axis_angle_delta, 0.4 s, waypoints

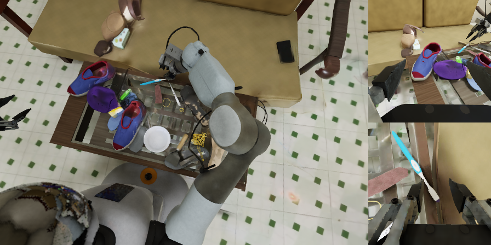R 631 9 146, 16 50 -85, 98 -14 11, 40. L 294 456 330, 89 -36 -29, -36 -93 4, 92. Camera 201 -183 945, 24 5 -97, 23 -97 0

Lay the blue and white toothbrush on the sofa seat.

right position: -2.5 3.4 1.4; rotation: 0.25 -0.03 0.97 27.6; gripper: 3.4
